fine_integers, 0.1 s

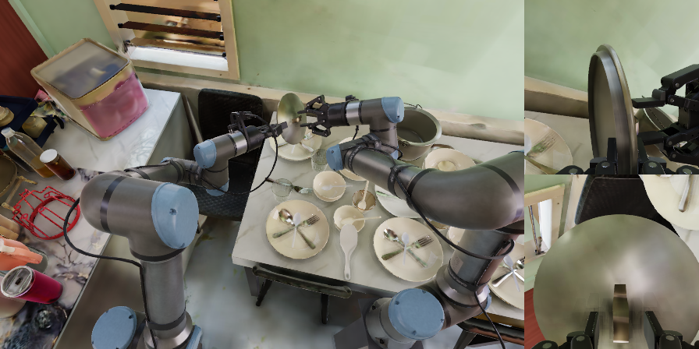R 625 -165 298, 42 76 -50, -59 -19 -78, 42. L 598 -91 299, 55 -81 -21, -59 -56 58, 16. Camera -118 -6 1075, 56 -1 -83, -5 -100 -3
62532,-16471,29815,-18674,9507,-406,4193,59772,-9114,29920,18980,-3238,10727,1577

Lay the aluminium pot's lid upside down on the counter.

61011,-20483,31635,-18986,9199,-401,4228,59752,-8304,29818,19255,-3345,10758,418
